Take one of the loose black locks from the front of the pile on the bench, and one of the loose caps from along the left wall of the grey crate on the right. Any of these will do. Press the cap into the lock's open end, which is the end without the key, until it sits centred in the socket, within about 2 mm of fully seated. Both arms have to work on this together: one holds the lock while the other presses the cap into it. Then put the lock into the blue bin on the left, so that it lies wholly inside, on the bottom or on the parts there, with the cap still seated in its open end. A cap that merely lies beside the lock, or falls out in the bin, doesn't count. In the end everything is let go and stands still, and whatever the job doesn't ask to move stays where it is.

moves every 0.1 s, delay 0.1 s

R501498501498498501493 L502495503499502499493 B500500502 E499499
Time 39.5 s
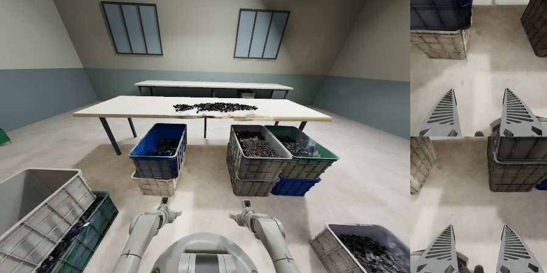C532 R564716348500588548600501499119e554610232 L452716350504587549600496499119e438610233 E500530

R502496503497496503493 L504490506499504497493
R503494506496495504500 L504486509499505497500
R506494506496496503500 L504487509498505497500
R506494506496496503500 L505487510498506497500
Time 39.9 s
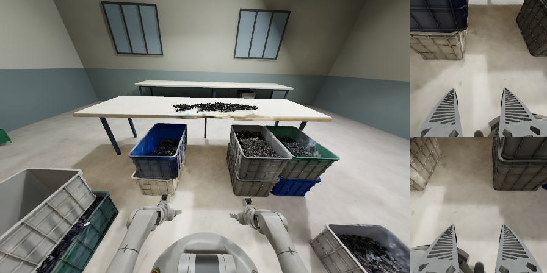C532 R565715349494590544600505504111e558611234 L453713352509588547600493494112e435610235 E500530

R504496504497497503500 L504489508499504497500
R505495504498497502492 L503489507499504498492
R504495503497497502492 L505488507499504497492
R505494503496496503500 L505486509499505497500
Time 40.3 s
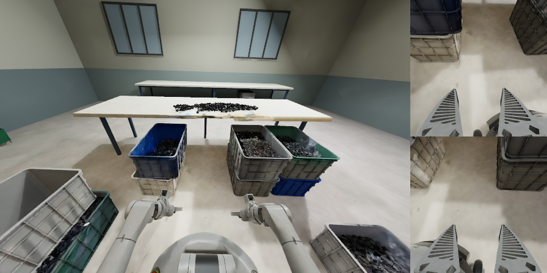C532 R566713350489591540599508509105e563611240 L454709354515588545599489489106e431609240 E500530

R504494504496496503500 L505487509499505497500
R504494505496496503500 L505486509499505497500
R501495503497497502500 L505490506499504498500
R503494503498497501493 L505490506499504498493
